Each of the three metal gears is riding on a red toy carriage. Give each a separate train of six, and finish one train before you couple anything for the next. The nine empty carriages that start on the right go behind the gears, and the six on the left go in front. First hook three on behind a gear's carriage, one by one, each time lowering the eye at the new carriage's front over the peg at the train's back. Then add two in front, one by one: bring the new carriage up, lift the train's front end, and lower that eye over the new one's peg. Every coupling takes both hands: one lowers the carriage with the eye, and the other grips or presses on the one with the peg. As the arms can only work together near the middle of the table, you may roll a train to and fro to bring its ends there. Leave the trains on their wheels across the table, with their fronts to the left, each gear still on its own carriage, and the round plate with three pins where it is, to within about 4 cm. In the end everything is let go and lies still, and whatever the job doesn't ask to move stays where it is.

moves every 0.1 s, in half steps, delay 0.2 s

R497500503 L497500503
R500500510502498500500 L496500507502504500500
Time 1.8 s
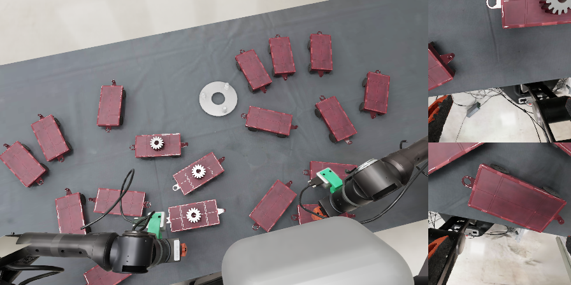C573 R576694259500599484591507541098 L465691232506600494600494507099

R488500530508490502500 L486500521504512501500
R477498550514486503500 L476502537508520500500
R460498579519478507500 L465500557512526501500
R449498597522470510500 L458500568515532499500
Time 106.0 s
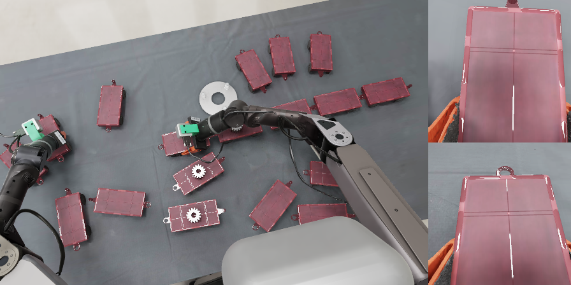C573 R469725316426564482477500597075 L360726318470582549585499553075

L501506496
L501506496
L501506496
L501504496
L501504496
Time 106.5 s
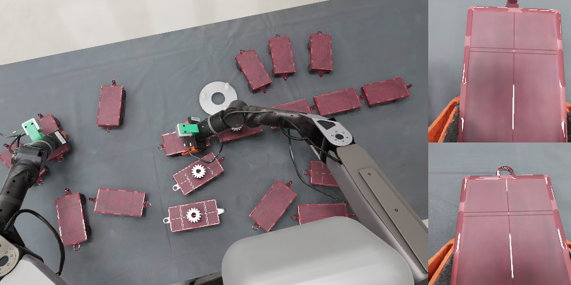C573 R469725316426564483477500597075 L360726318470582549585499553075

L502504499
L502504499
L500504498
L499504498
L500504498
hold
L501502496
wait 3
L502494499
L500484498
L507462498500508500490
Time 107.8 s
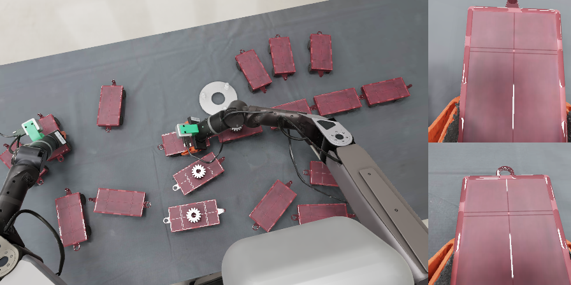C573 R469725316426564483477500597075 L360726318470582549585499553075

L514440501501516502490
L526416504503532503490
L533400508508546502490
L537398507510552502490
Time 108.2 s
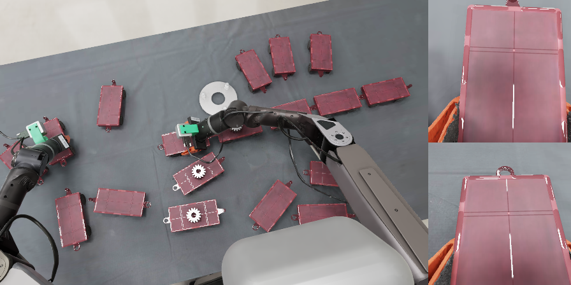C573 R469725316426564483477500597075 L365725314476584548589500545075

L541412502510556502490
L549434502510558500490
L550446504510558500490
L553458503510558500490
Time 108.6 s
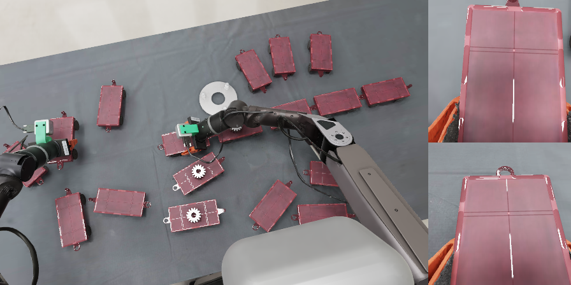C573 R469725316426564483477500597075 L377714312498585553600499506075

L553462503510558500490
L553464503508558502490
L552466505508558502490
L555466510508558500490
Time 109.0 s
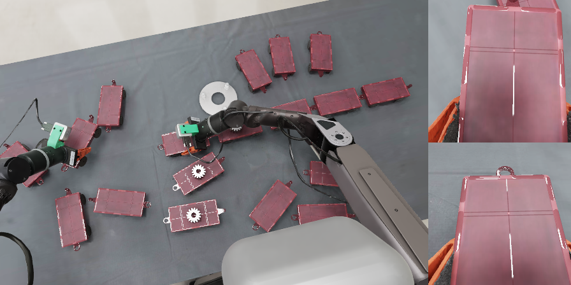C573 R469725316426564483477500597075 L391712308523583550592497462075

L561468511508558500490
L561480511508558502490
L562490509508558502490
L562504509508558502490
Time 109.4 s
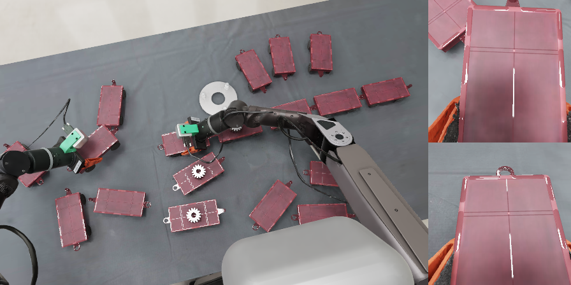C573 R469725316426564483477500597075 L403712304543583536567496426075

L562516507506558499490
R500498500499500504490 L553526509504542501490
R500494500499500506490 L544526515504526501490
R500488500497500512490 L522522518508512502490
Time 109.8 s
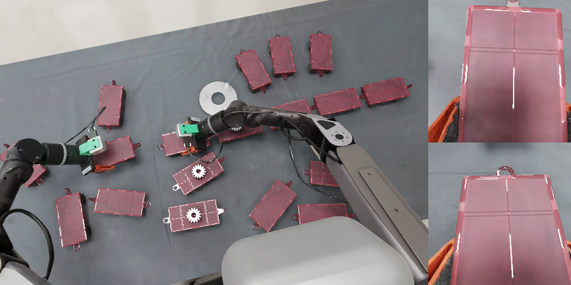C573 R469725316426564483477500597075 L414716302554582518535498406075

R500480498496500516490 L508520518508502502490
R503478503496502516490 L501510521507500504490
R503476503496502516490 L501500523505500503490
R502480507497502514490 L510494525507500504490
